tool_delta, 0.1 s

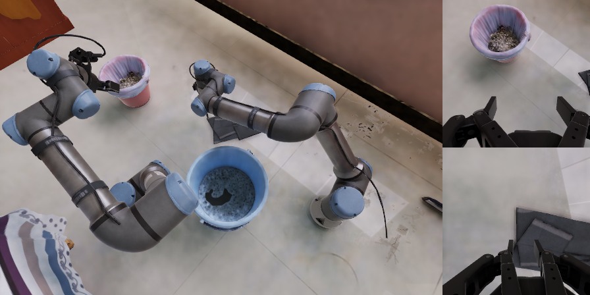R -74 1029 697, 7 99 -13, 90 0 43, 33. L -463 700 590, 3 89 46, 100 -1 -3, 88. Camera 1126, -1 90 43, 100 1 0

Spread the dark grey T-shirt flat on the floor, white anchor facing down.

R516496530500500500500
